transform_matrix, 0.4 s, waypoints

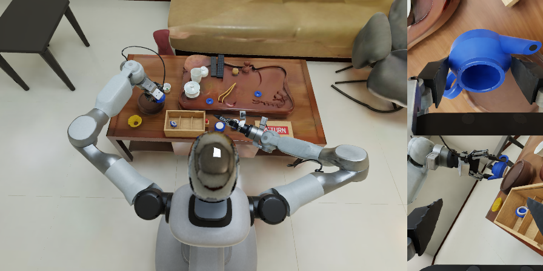R 467 -21 209, 41 91 4, 48 -18 -86, 85. L 624 296 139, 27 -21 -94, -73 59 -34, 62. Camera -157 22 1176, 47 1 -88, 4 -100 1
right matrix: 0.775 0.483 0.408 0.467 -0.368 -0.181 0.912 -0.021 0.514 -0.857 0.038 0.209; gripper: 0.085
left matrix: -0.629 -0.729 0.268 0.624 -0.777 0.594 -0.208 0.296 -0.007 -0.340 -0.940 0.139; gripper: 0.062

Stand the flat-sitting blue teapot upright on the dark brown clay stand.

right matrix: 0.774 0.484 0.409 0.467 -0.369 -0.180 0.912 -0.021 0.515 -0.856 0.039 0.209
left matrix: -0.650 -0.720 0.243 0.652 -0.729 0.681 0.070 0.348 -0.216 -0.132 -0.967 0.117; gripper: 0.050
